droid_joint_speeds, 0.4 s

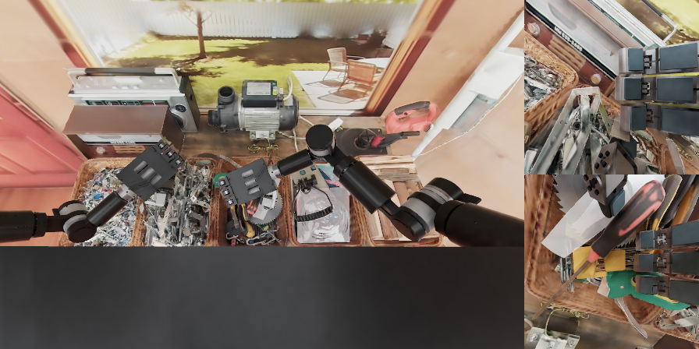R joints 129 -85 -117 -46 -99 -70 71, 363 21 67, 37 -24 -90, -35 -93 11, 44, tips -112 -62 133, -109 -112 131, -84 -129 129, -63 -152 127. L joints -88 -31 -27 81 -55 62 -129, 435 292 133, 49 26 -83, 87 -15 46, 0, tips -113 76 121, -82 76 102, -58 93 107, -37 112 100. Torso joints 109. Base. Head 0 63. Camera 42 0 864, 45 -1 -89, 0 -100 1

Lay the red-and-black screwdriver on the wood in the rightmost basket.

[0.01, -0.01, 0.00, 0.04, 0.03, 0.01, -0.04, 0.62, 0.000, 0.000, 0.000, 0.001, 0.003, -0.006, 0.001, 0.003, -0.006, 0.000, 0.000, 0.000, 0.00, -0.02, 0.00, -0.03, 0.02, 0.01, -0.02, 1.00, 0.000, 0.000, 0.000, 0.000, 0.000, 0.000, 0.000, 0.000, 0.000, 0.000, 0.000, 0.000, 0.000, 0.000, 0.000, 0.000, 0.00, 0.00]
